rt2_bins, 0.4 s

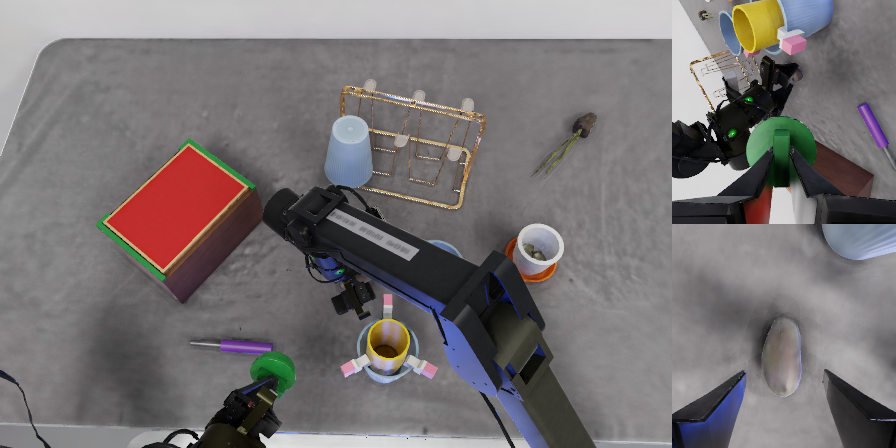R 310 7 31, 6 -16 -98, -92 -40 1, 57. L 111 92 215, 75 -31 -58, -38 51 -77, 11. Camera 1 -6 864, 44 3 -90, 2 -100 -3

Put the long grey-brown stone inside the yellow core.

0 128 127 120 128 128 128 103 128 128 128 128 128 128 255
